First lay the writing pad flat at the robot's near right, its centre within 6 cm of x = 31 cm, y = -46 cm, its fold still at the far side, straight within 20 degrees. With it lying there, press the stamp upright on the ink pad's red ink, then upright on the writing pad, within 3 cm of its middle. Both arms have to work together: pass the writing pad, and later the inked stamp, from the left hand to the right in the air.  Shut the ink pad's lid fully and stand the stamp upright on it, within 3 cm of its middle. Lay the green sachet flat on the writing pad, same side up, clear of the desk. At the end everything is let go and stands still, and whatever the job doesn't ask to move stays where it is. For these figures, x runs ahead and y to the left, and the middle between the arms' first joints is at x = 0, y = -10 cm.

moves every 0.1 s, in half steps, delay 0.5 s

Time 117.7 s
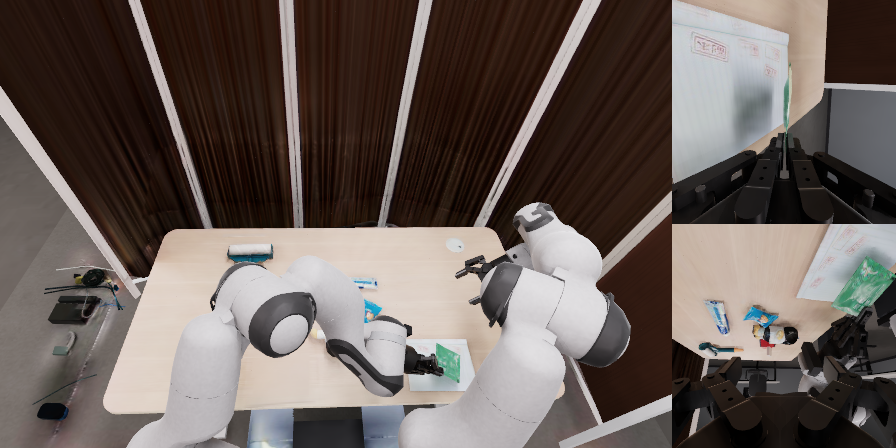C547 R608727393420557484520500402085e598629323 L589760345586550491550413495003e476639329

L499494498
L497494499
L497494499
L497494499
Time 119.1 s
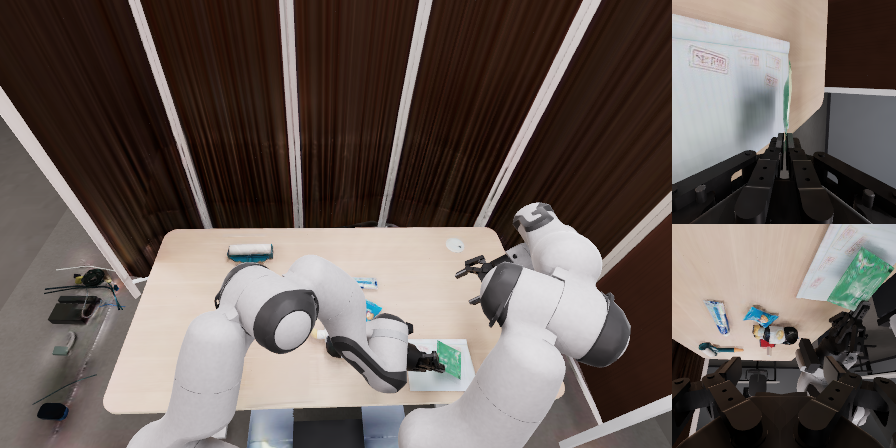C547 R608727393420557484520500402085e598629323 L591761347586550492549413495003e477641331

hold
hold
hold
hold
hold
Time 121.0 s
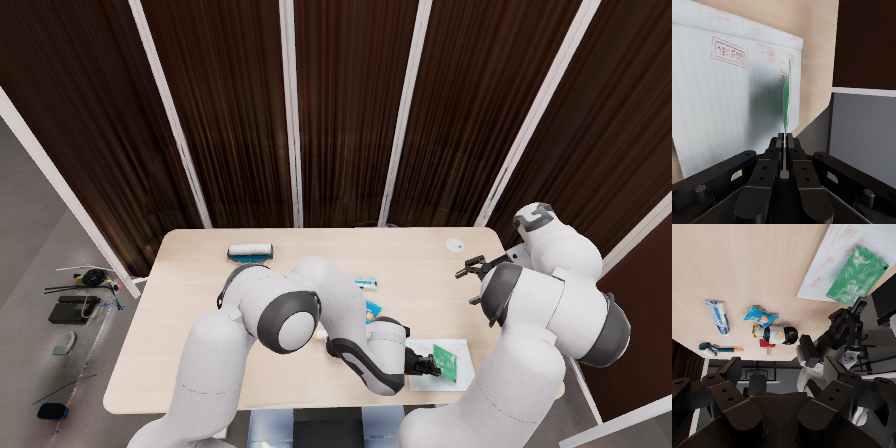C547 R608727393420557484520500402085e598629323 L589766346586551492551414497009e478642332

L455514510504502495500
L447500513504504495500
L442484516504504495500
L441446523506506494540
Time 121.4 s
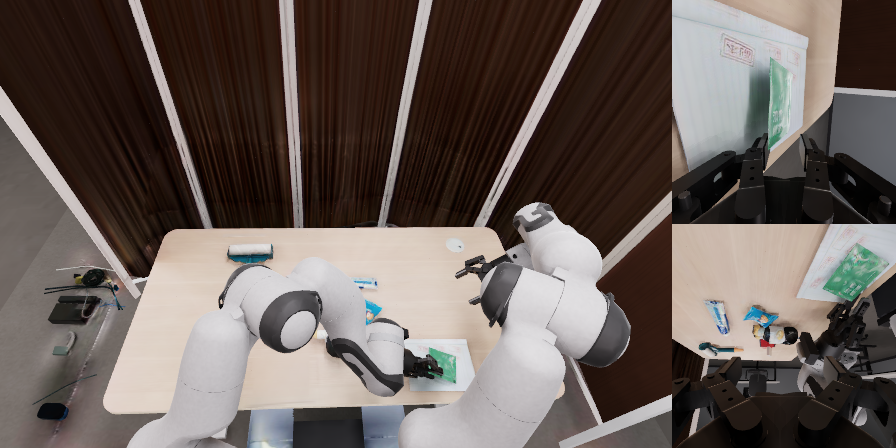C547 R608727393420557484520500402085e598629323 L588768346586551492551414498032e478643333

L442414527506508494540
L450380522502508496540
L458356515501506497540
L467360503502506499529
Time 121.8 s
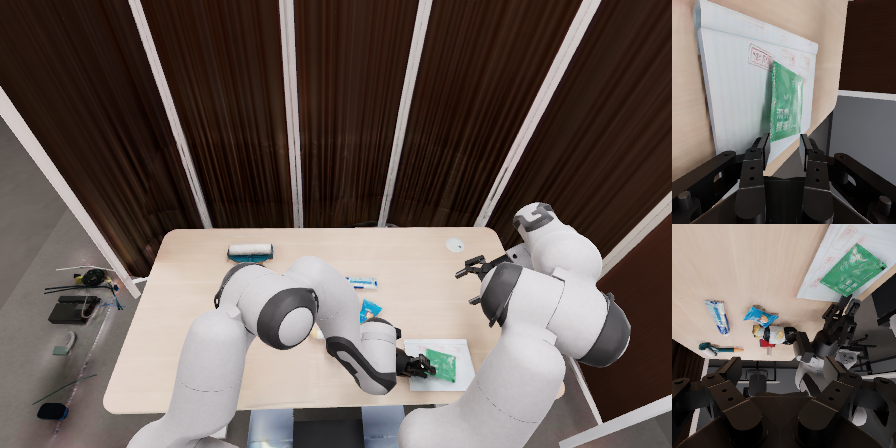C547 R608727393420557484520500402085e598629323 L582770348586551494551414499032e475642333

L471374494502508499517
L476420486503508501505
L482460485501508502500e489468451
L486492485500508500500
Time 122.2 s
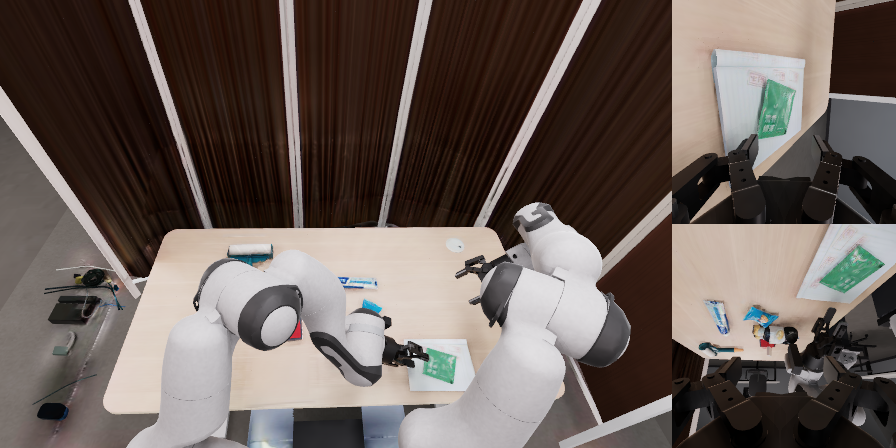C547 R608727393420557484520500402085e598629323 L576759353587550494550413498062e469635328

L493506488497508499500
L498510492497508499500
L498508497497508499500
L500506500499506498500
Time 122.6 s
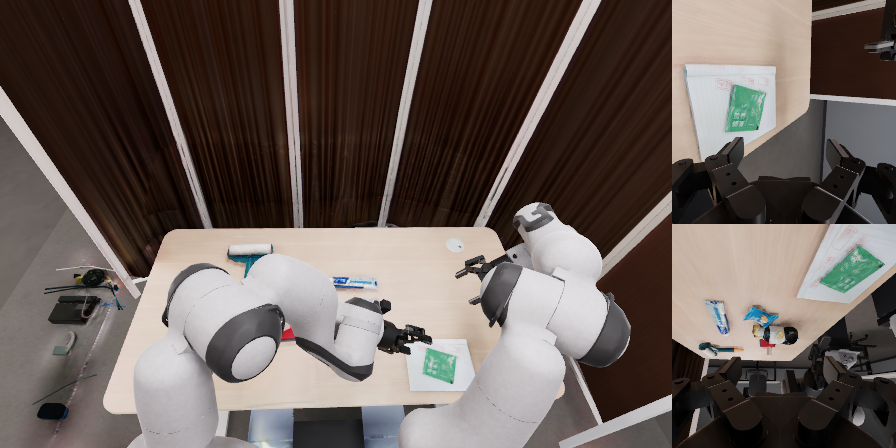C547 R608727393420557484520500402085e598629323 L573740355587550496550413497084e464623314

L501506502
L501506502
L501504502
L502502503
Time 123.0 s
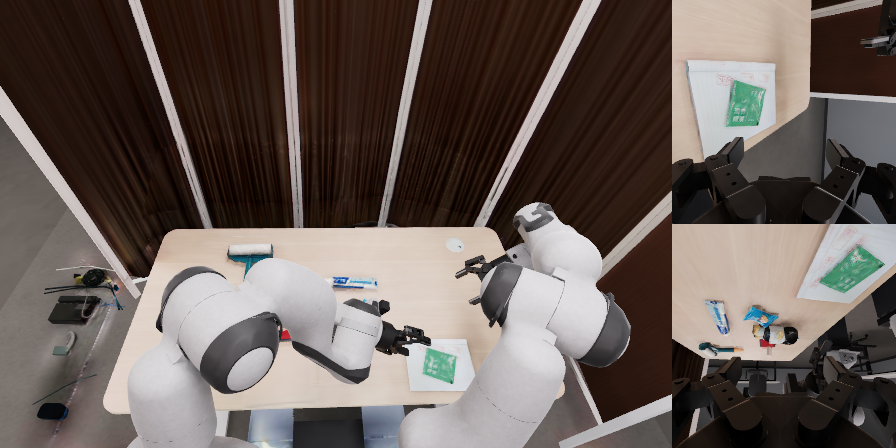C547 R608727393420557484520500402085e598629323 L572740353586550494550413496084e464621312

L504500502
L504498502
L505496501
L505496501
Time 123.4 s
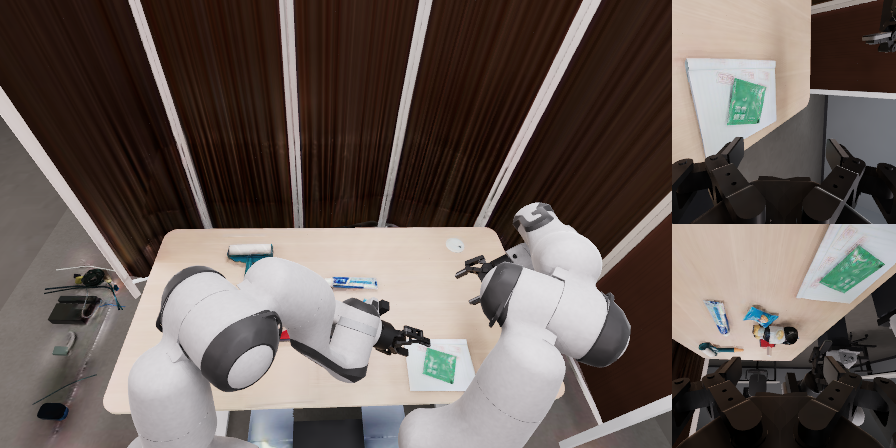C547 R608727393420557484520500402085e598629323 L572741353586550492549413496084e464621312

L504498502
hold
hold
hold
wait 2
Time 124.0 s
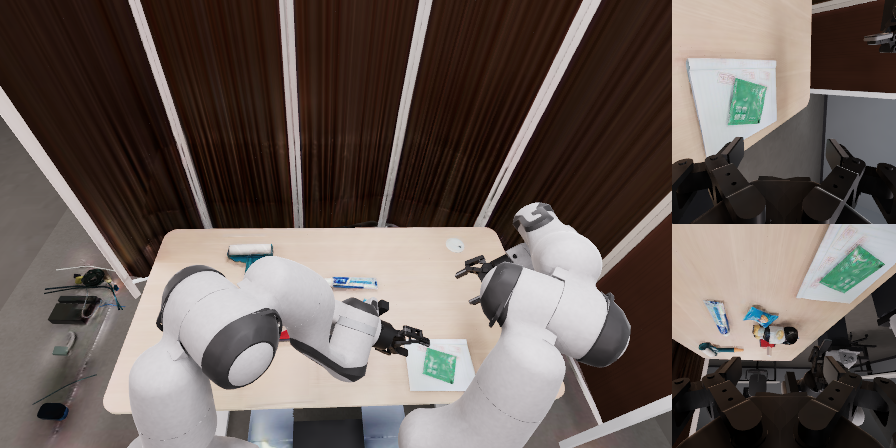C547 R608727393420557484520500402085e598629323 L572741353587549492549413496084e464622313

hold
hold
hold
hold
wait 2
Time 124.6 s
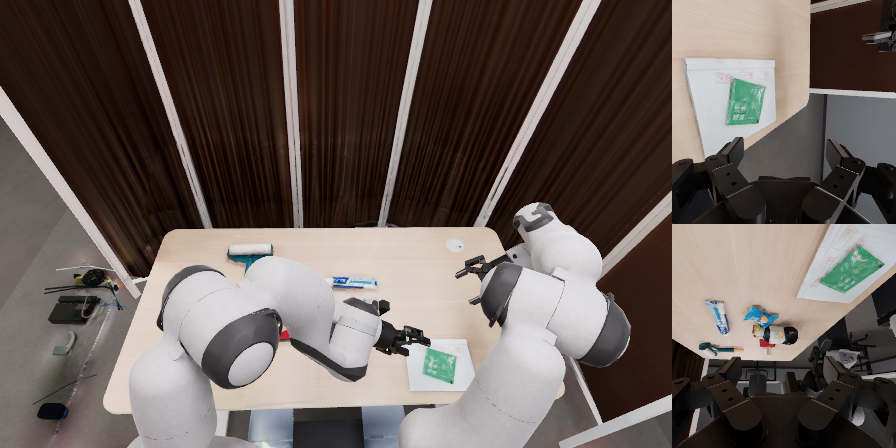C547 R608727393420557484520500402085e598629323 L572741353587549492549413495084e464622313

hold
hold
hold
hold
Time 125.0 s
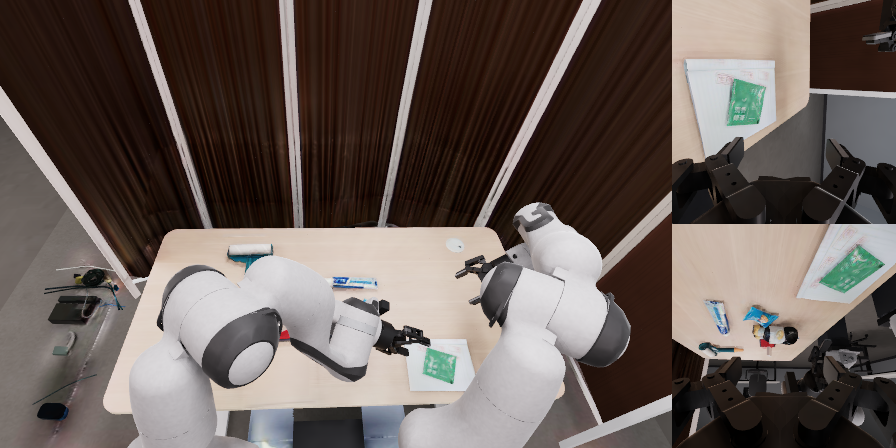C547 R608727393420557484520500402085e598629323 L572741353587549492549413495084e464622313

hold
hold
hold
hold
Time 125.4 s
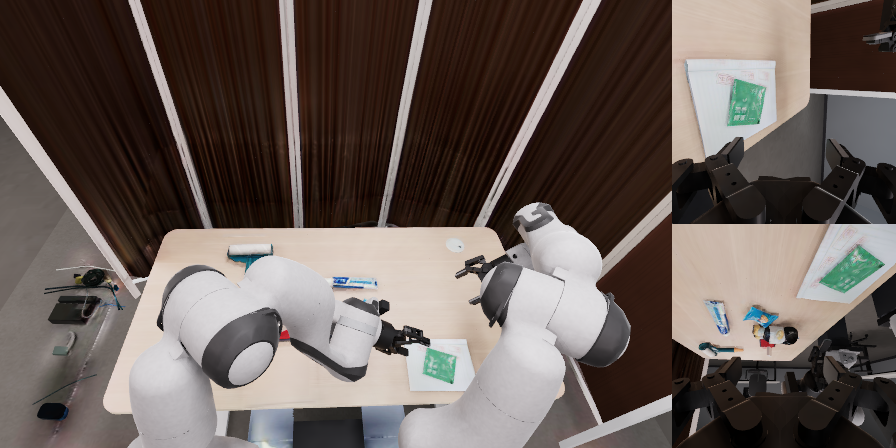C547 R608727393420557484520500402085e598629323 L572741353587549492549413495084e464622313

done
